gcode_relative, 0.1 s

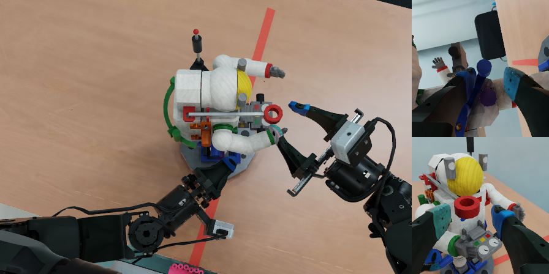R 320 -86 282, 43 90 3, 90 -43 1, 40. L 270 -19 133, 84 -53 -11, 2 22 -98, 27. Camera 60 -38 912, 30 9 -95, 28 -96 0

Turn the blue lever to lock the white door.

T1 G91 G1 X-6.9 Y-14.4 Z-7.7 A-1.9 B0.2 C-0.5 S41.6
T2 G91 G1 X-9.6 Y7.9 Z7.1 A-0.8 B0.0 C-0.9 S27.1
